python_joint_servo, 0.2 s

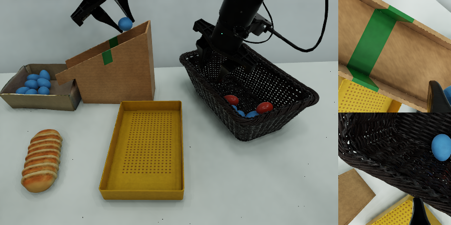R joints 22 135 -104 6 44 63, 490 -70 128, 26 20 -95, -67 -67 -32, 43. L joints -11 142 -136 -23 66 -36, 562 121 209, 31 -42 -85, 41 -75 52, 27. Camera 29 13 416, 75 2 -66, 1 -100 -2
right.servo_j([0.379, 2.364, -1.824, 0.107, 0.761, 1.106])
right.gripper.move(0.043)
left.servo_j([-0.199, 2.482, -2.374, -0.400, 1.150, -0.623])
left.gripper.move(0.027)

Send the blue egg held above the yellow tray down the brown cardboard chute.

right.servo_j([0.354, 2.462, -1.992, 0.049, 0.872, 1.239])
left.servo_j([-0.229, 2.513, -2.401, -0.316, 1.108, -0.587])
left.gripper.move(0.000)
